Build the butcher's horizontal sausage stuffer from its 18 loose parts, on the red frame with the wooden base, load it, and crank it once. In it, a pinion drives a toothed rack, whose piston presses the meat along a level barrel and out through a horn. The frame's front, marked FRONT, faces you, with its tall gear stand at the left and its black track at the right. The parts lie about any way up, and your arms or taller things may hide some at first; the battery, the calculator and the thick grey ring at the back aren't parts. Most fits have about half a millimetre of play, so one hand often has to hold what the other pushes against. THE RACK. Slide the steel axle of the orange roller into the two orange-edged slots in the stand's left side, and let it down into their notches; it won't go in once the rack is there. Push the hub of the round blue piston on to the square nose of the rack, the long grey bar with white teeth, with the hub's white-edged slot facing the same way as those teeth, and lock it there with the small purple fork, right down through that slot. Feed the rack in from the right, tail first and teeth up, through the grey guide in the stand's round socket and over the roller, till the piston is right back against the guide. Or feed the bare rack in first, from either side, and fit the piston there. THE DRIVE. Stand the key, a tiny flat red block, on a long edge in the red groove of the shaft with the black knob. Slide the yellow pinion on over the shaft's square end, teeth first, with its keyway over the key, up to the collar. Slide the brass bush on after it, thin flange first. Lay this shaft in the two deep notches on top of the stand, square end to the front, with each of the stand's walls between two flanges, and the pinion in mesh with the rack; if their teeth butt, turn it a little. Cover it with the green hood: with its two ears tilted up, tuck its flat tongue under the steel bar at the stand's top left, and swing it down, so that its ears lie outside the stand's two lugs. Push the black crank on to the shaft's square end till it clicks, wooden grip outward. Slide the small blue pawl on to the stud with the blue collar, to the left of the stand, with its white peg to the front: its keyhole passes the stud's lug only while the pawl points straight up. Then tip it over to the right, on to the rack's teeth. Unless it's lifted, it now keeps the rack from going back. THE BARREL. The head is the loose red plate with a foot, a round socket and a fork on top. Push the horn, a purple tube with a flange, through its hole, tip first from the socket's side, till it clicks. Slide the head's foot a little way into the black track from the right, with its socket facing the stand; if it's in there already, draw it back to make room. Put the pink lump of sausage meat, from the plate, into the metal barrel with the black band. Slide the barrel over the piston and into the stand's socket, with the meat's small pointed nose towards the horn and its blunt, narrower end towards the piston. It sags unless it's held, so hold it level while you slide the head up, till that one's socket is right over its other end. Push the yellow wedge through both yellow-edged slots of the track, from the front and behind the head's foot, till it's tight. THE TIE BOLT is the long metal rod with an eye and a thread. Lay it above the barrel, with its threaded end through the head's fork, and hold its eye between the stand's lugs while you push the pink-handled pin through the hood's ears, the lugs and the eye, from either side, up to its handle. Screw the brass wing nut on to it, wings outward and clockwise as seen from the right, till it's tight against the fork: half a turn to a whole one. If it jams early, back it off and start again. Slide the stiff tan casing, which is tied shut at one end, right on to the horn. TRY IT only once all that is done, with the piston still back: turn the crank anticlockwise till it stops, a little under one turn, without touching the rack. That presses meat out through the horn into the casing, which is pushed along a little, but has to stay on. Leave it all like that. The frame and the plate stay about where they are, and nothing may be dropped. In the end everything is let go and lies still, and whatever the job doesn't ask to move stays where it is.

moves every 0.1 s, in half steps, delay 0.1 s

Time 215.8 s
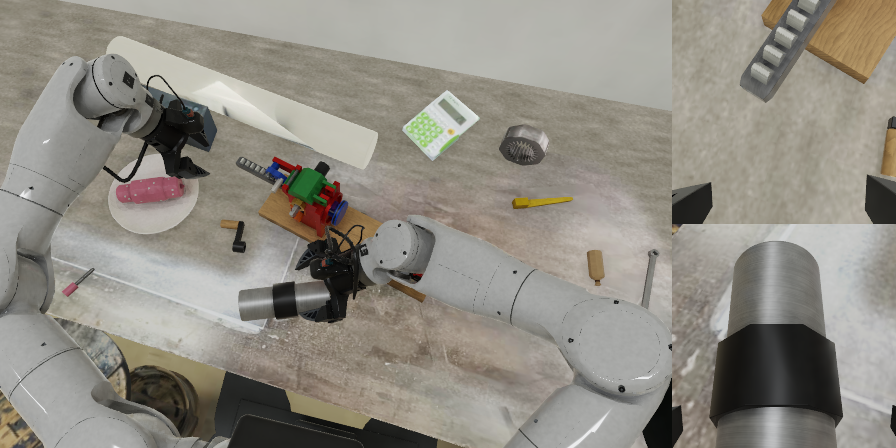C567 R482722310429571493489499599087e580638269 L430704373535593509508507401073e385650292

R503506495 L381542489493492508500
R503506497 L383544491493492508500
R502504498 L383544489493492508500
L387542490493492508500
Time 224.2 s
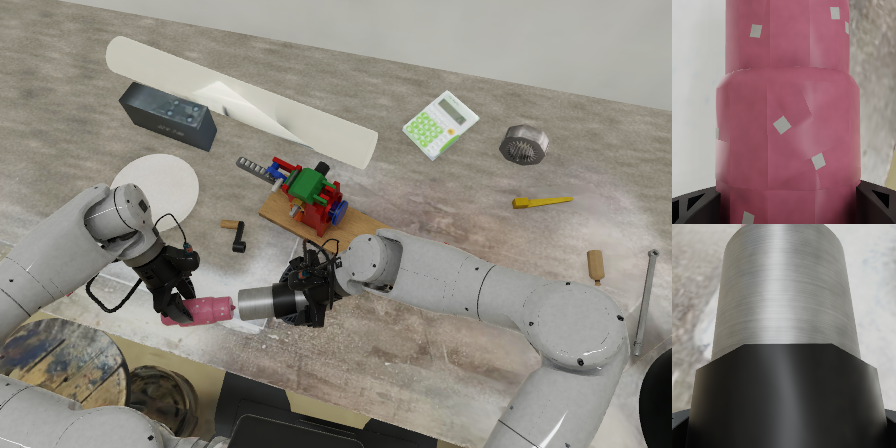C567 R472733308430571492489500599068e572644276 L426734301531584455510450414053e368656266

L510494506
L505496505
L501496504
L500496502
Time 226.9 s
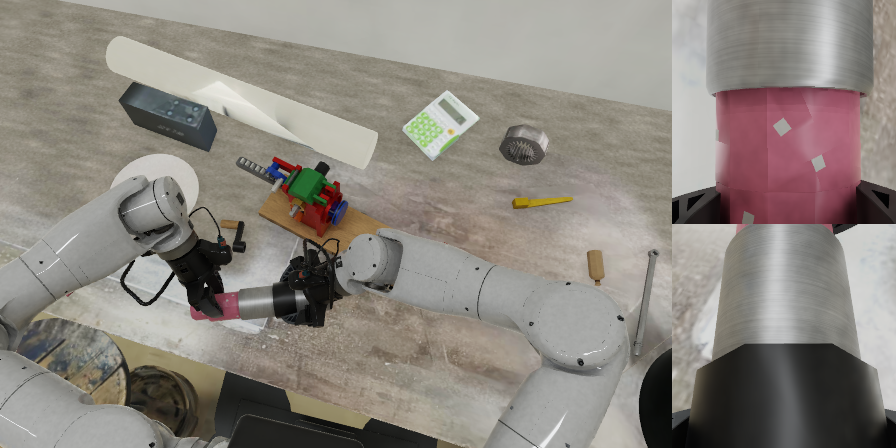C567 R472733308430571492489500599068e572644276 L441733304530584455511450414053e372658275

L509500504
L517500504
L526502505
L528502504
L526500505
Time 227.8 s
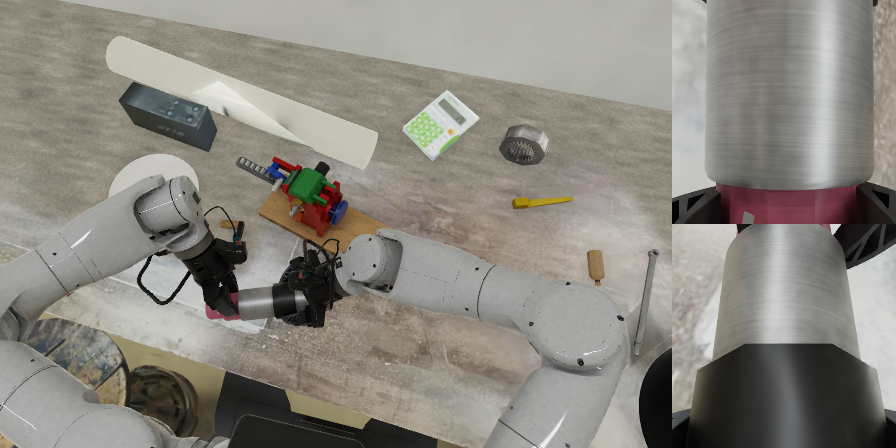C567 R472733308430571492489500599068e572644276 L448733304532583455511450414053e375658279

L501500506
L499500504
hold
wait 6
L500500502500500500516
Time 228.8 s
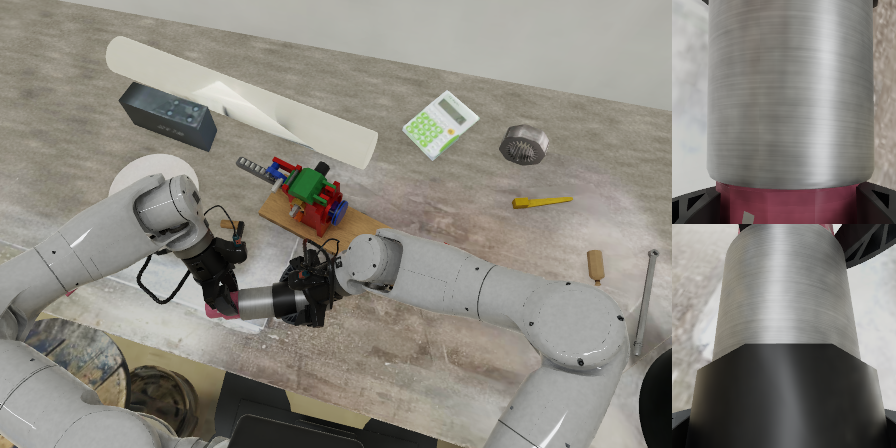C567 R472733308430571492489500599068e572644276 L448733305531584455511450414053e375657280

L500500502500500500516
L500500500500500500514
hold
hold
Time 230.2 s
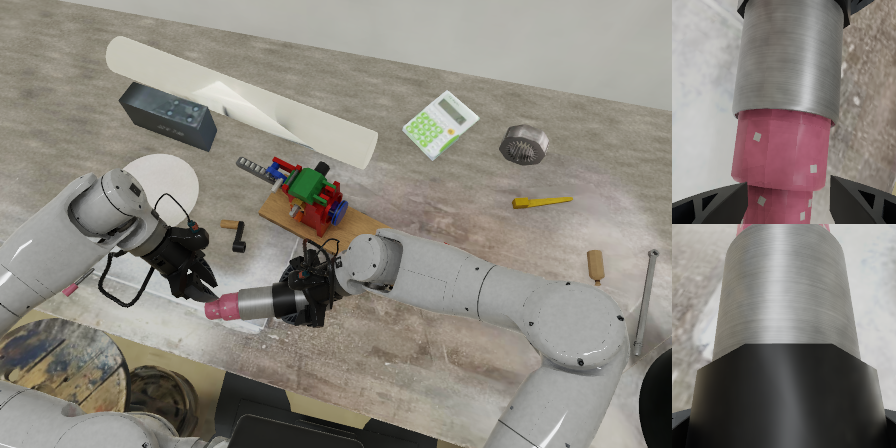C567 R472733308430571492489500599068e572644276 L440721309547583469520456413044e367655264

L449506480489462470468
L457522481481464469479
L475552481469468470492
L492574483458468468500
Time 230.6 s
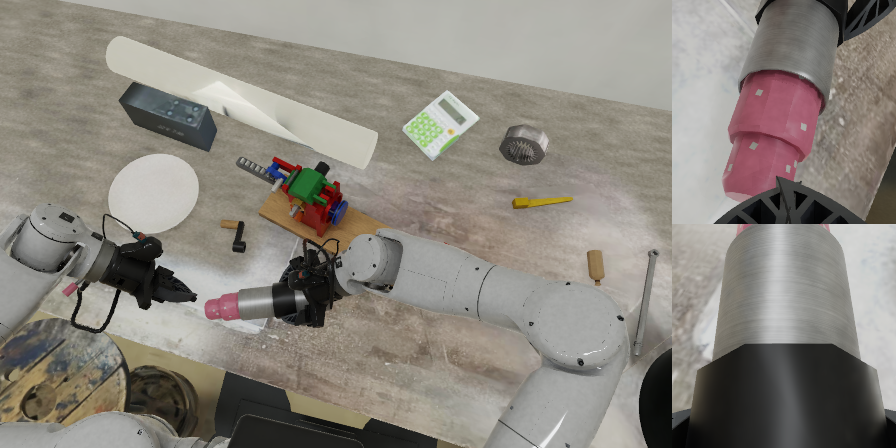C567 R472733308430571492489500599068e572644276 L430721305574565482531443424000e363655245

L516564488467480481500
L531546493478490493500
L547516500491498496500
L549508501
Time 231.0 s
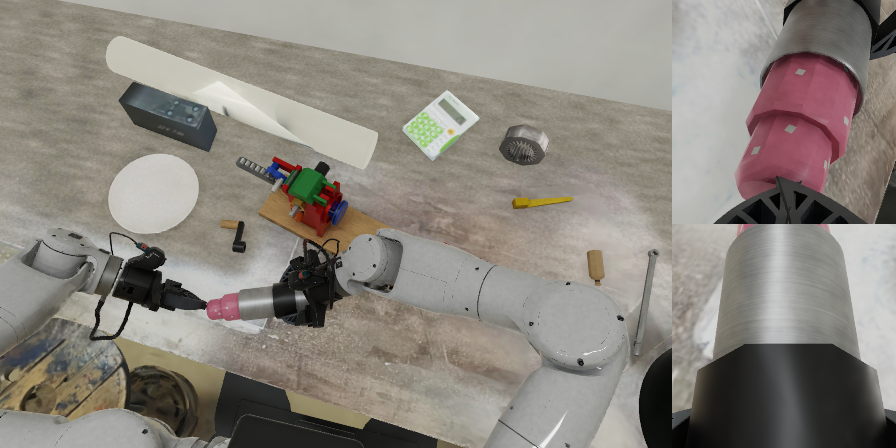C567 R472733308430571492489500599068e572644276 L434731305584551482532426440000e364656251

L555502500
L557500500
L553498501
L549498501
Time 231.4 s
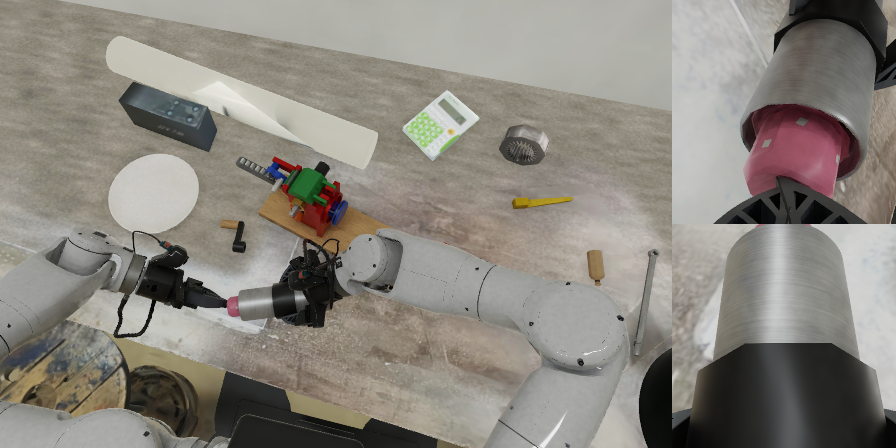C567 R472733308430571492489500599068e572644276 L444731306584551482532426441000e364656255

L539498500
L528498498
L514500499
L506500499
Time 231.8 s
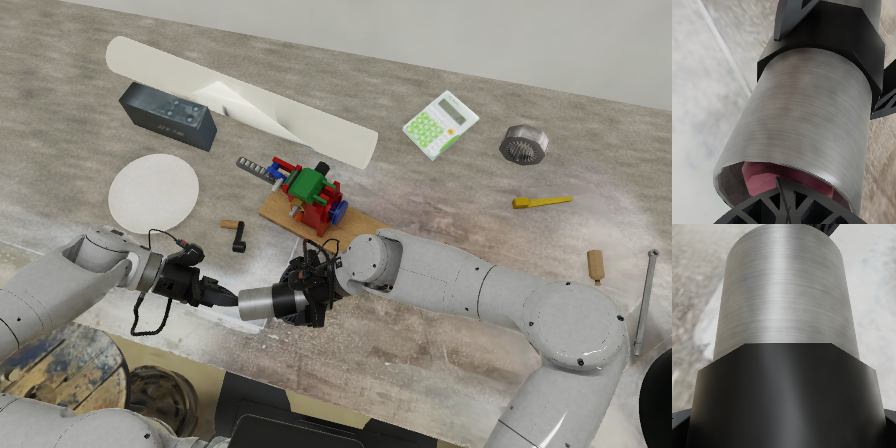C567 R472733308430571492489500599068e572644276 L451731306584551481532426441000e365656258

hold
hold
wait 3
R500500500500500500516 L483500498
R500500500500500500516 L469500497502502500500
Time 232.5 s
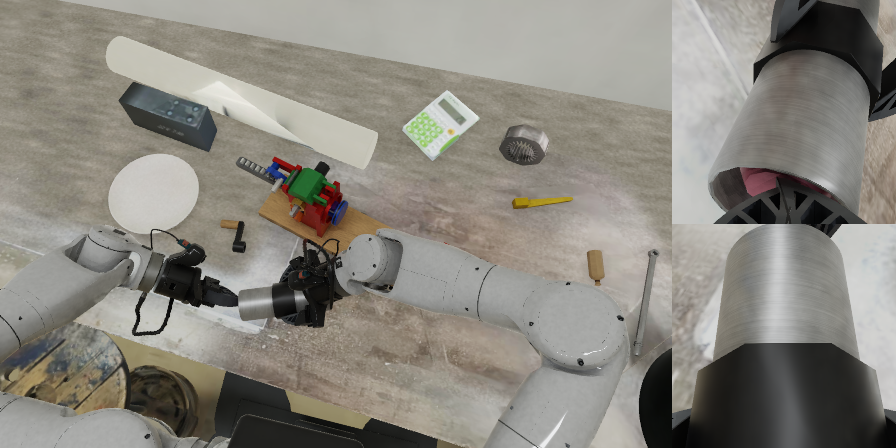C567 R472733308430571492489500599068e573644276 L451731306584550480531426441000e365656259

R508492500500500500514 L467498507519514502514
R519488502 L477496515534526505508
R534474505 L485484534546532504512
R542466507 L488478548554534503506
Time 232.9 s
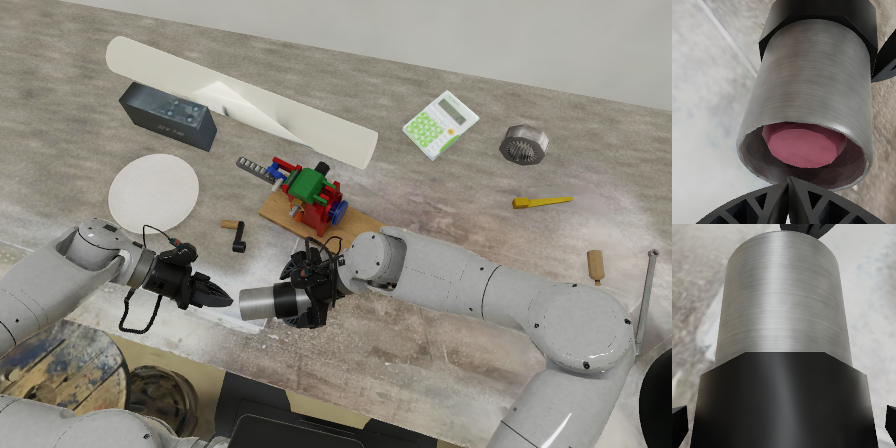C567 R474730308430571492489500599082e574643274 L445731307580556478524437426010e365656258

R555458525 L490470559558532502512
R562456540 L492464565559528499509
R561460554 L498456566557526498512
R557466553 L502452565555524498508
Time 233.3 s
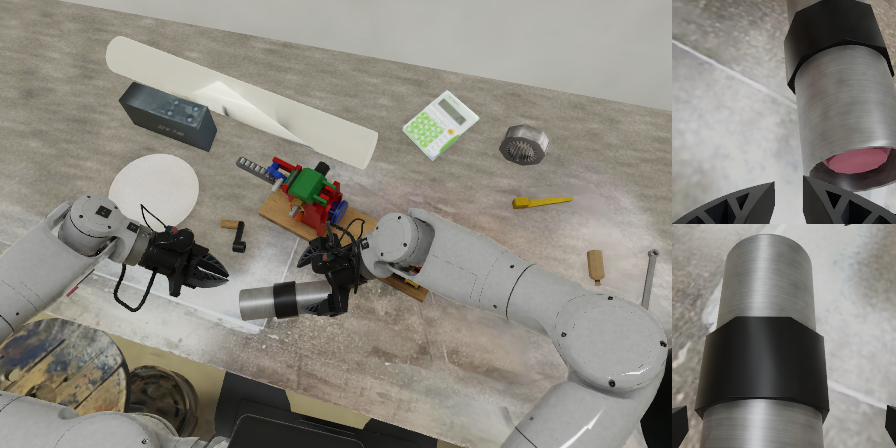C567 R484721314430571491488500599082e578638270 L443726319576564486504474404024e365656260

R541478540 L510446565556522496511
R527486529 L513442569558520495508
R513496513 L522434565560522495511
R507500505 L530426561564524494508
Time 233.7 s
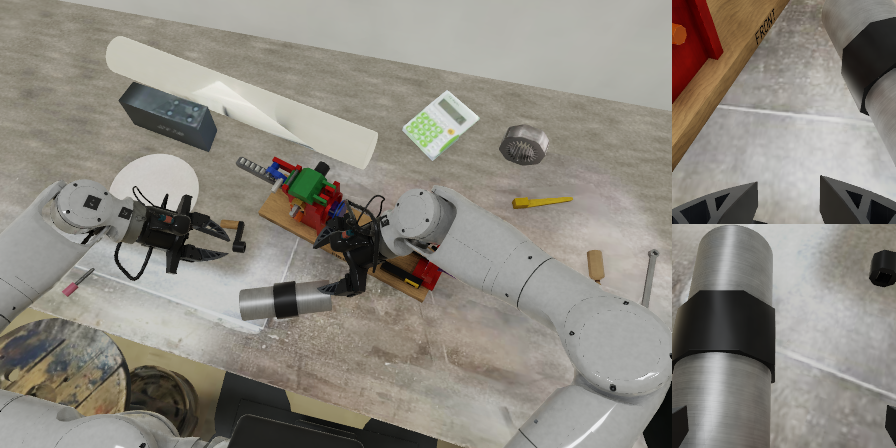C567 R491717321430571492489500599082e579637269 L445715332576565501488515402037e366655260

L538422553564526492512
L543422548564526492509
L551422536564526494512
L557422525562528495509
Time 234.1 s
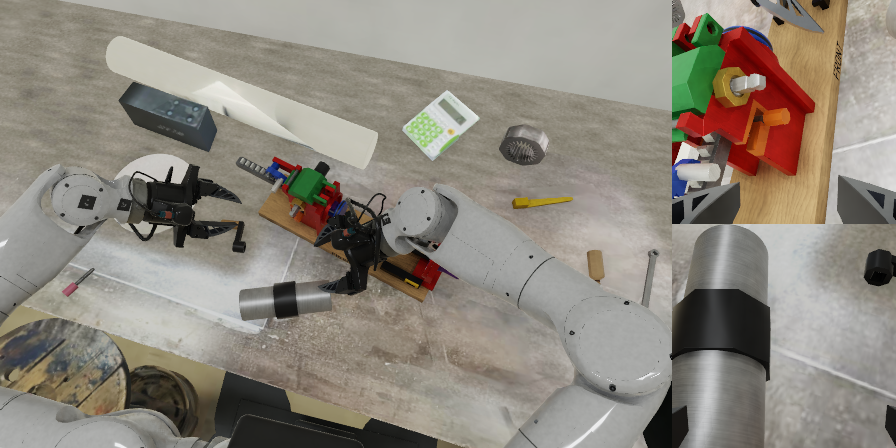C567 R491717321430571492489500599082e579637269 L453700343581557515473558423052e366654262

L559426510562532495512
L562432501563532497509
L562444484559534499513
L561450472560538501509
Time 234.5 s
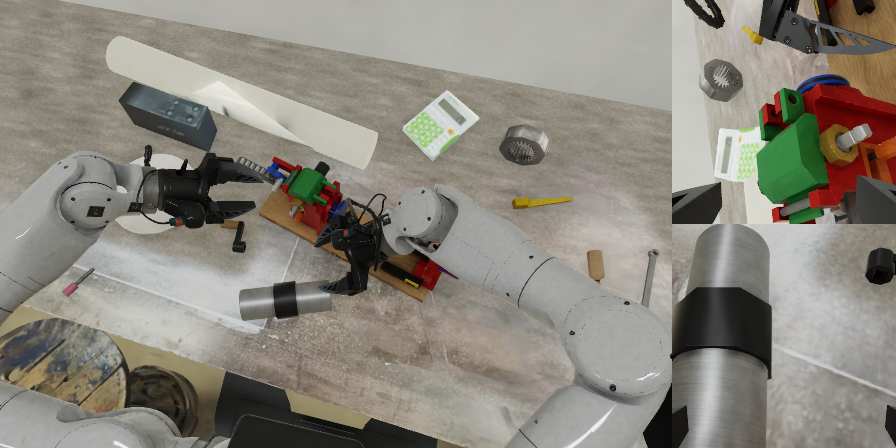C567 R491717321430571492489500599082e579637269 L465686345586546520463586465067e367653264

L555464463556540504512
L550474456553540507508
L544488449549540510511e505512511
L539498444546540513507e505514511
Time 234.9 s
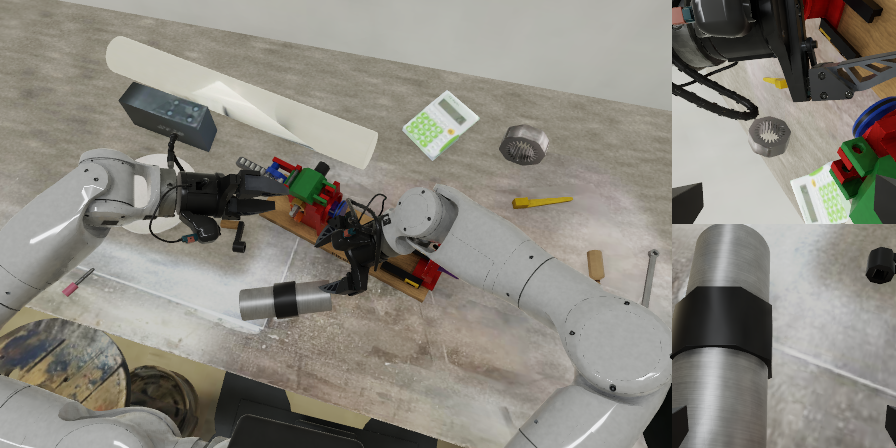C567 R491717321430571492489500599082e579637269 L476679338590542513456589514081e368653266

L529526436539542518506
L522534434540544522500
L513538438540546526500
L507546437539548530500
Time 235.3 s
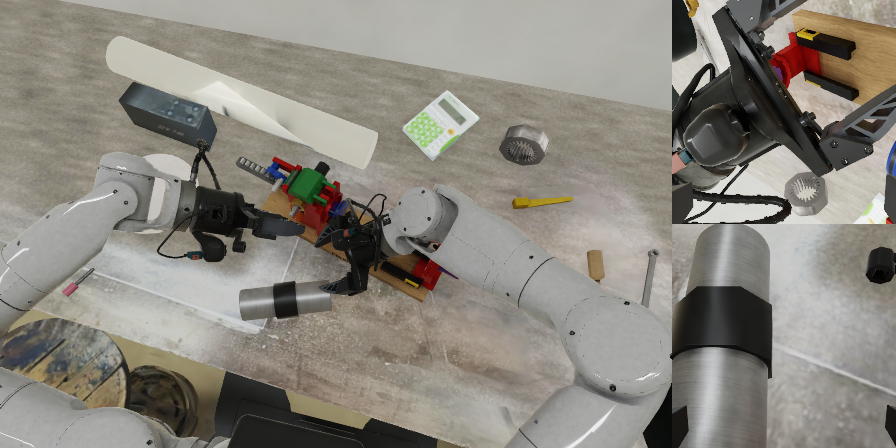C567 R491717321430571492489500599082e579637269 L481682327586551502455575549088e369654269

L498556443536546535500
L490562447533544540500
L478562456535546550500e524404525
L469566460539550557500e535390531
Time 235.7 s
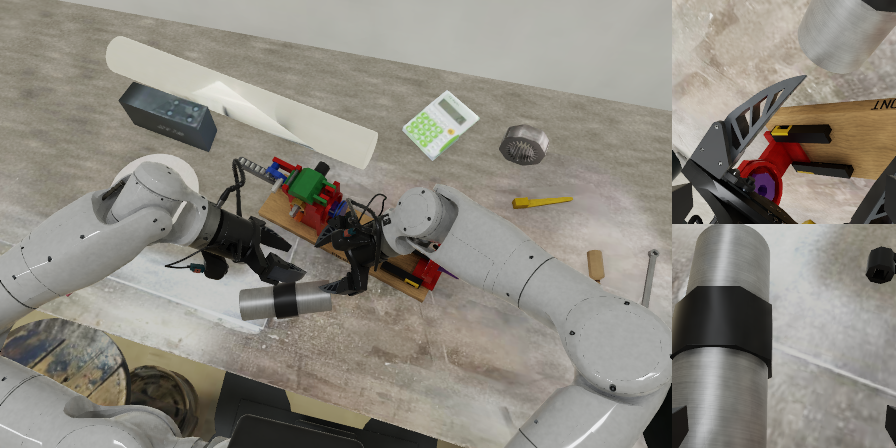C567 R491717321430571492489500599082e579637269 L481695315569572490462548579088e372648274

L458572468538548563500e555374537
L457566481534542562500
L461558492525534560500
L463560492521530559500e614390545
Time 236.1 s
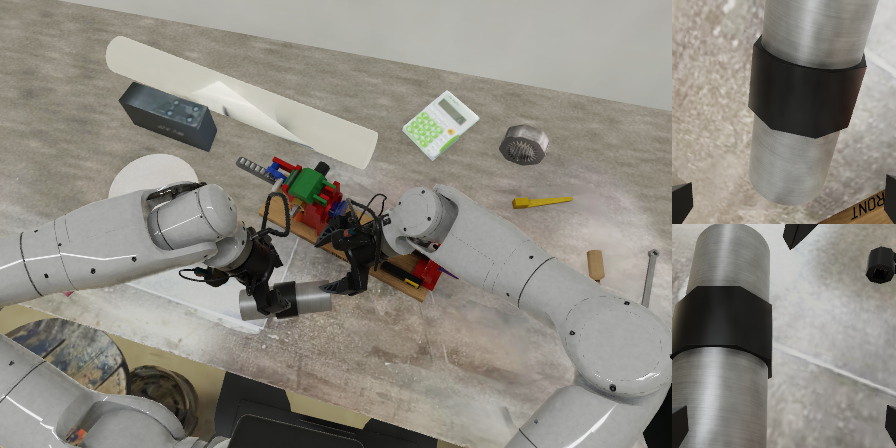C567 R491717321430571492489500599082e579637269 L473710309531595493476514596088e383628281

L472544496516522546500
L479530498511516532500
L490516500505508515500
L496508499e520482500
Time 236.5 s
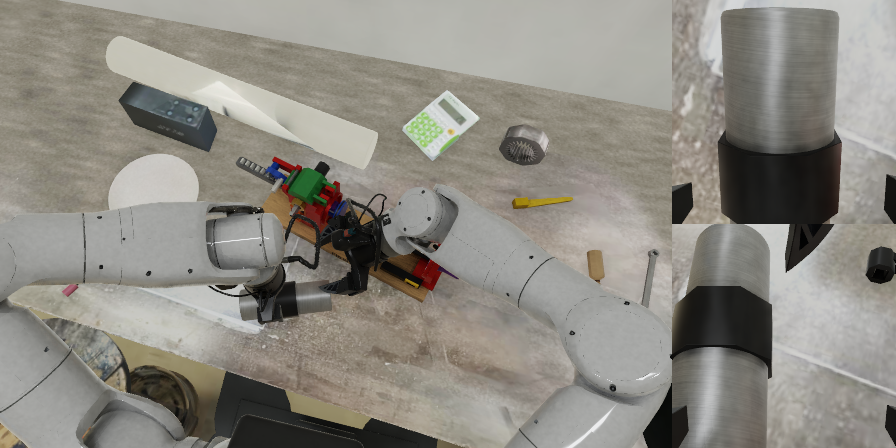C567 R491717321430571492489500599082e579637269 L468718308503600501488499599088e399614287

Le511486495
hold
hold
hold
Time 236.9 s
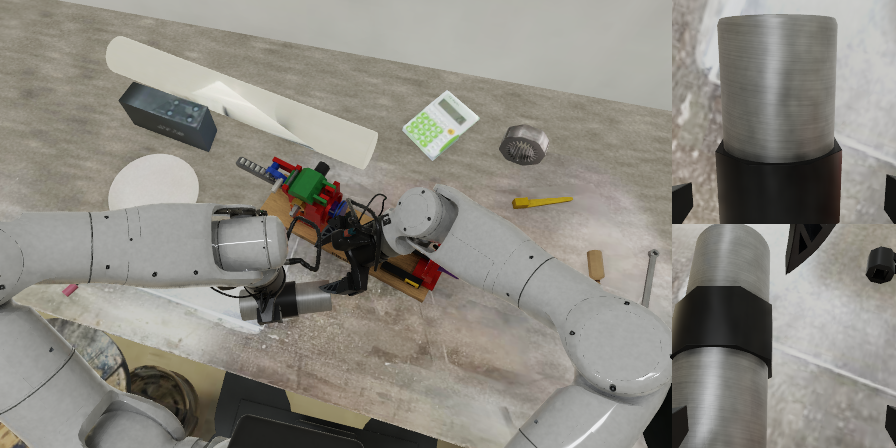C567 R491717321430571492489500599082e579637269 L468718308501600501488499599088e401612287

hold
L502514498
L503530495
L503556493e537496521
L502574491496500501500e551498528
L495564495
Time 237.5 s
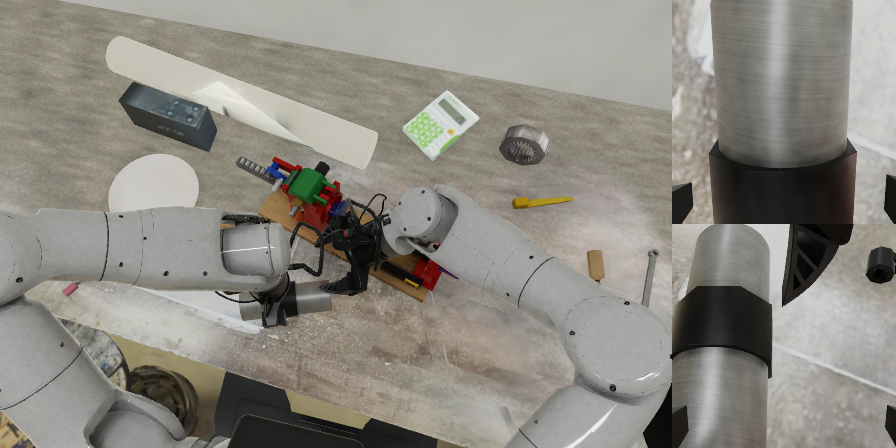C567 R491717321430571492489500599082e579637269 L470726308503600501488499599088e405612290

L495548497
L498526498500500500460e523498509
L498512498500500500460e516492500
L496500501500500502460
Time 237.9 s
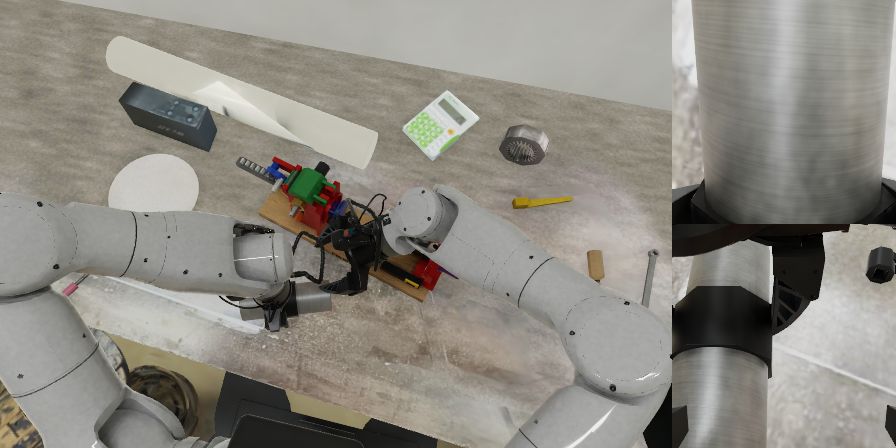C567 R491717321430571492489500599082e579637269 L469734307502600500488500599072e411613294

L498500500500500502460
L498500500500500500460
L498500502500500500460
hold
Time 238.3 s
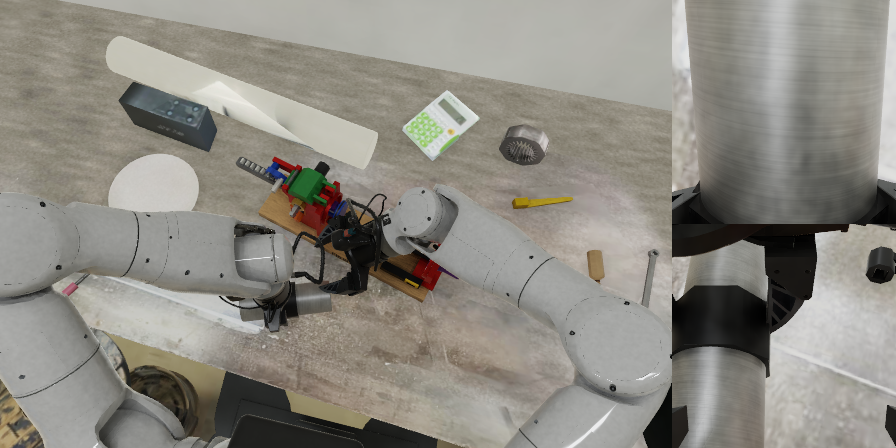C567 R491717321430571492489500599082e579637269 L469734307502600500488500599068e412612293

hold
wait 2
R512492508502500498500 L498484502
R523484513503500497500 L500468500
R550468530508502498500 L505458503500512500490e510462471
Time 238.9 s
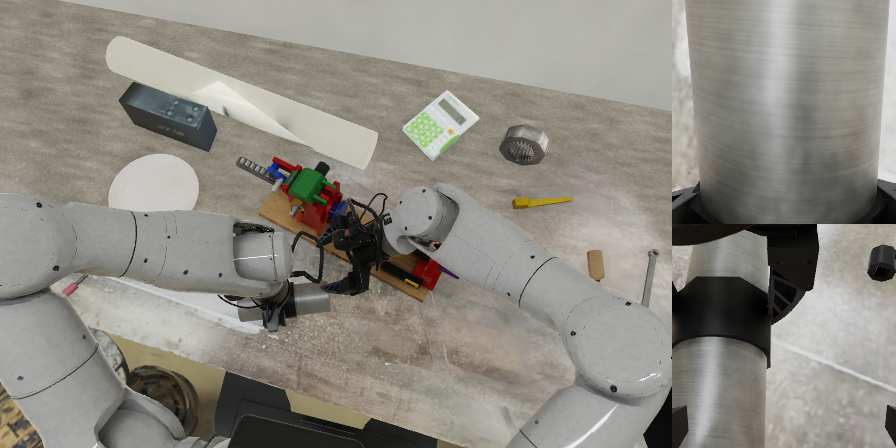C567 R493716321431572492488500599082e580636268 L468732307501600499488501599068e412611292

R570458538510500500500 L505458503498524498490e517458468
R584450549512502499500 L499466506498544498490
R587448551512502497500 L500476502496560499490
R589444552512502497500 L506472489497564495490
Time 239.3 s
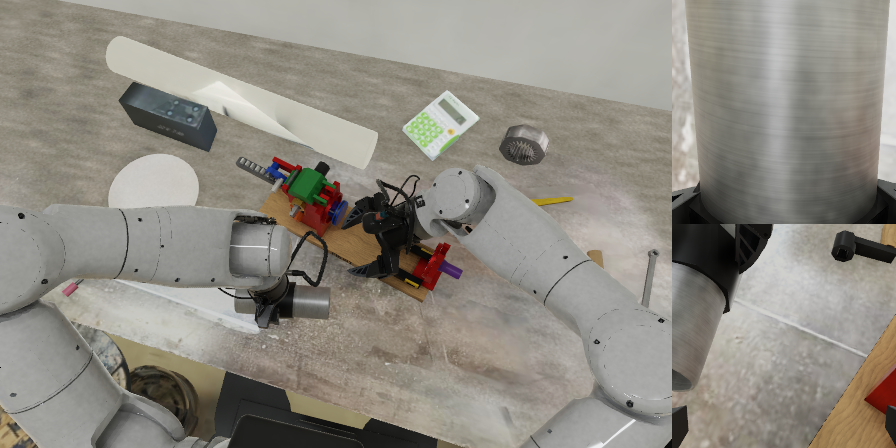C567 R507708328432573496488494599082e583634264 L469725306502600495513504599068e412605287

R589442550514502497500 L510462479498564490490
R589440550514502497500 L521444465500564484490
R586438549514502497500 L529432457506562478490
R584434549516502499500e507500492 L553422462516546470490
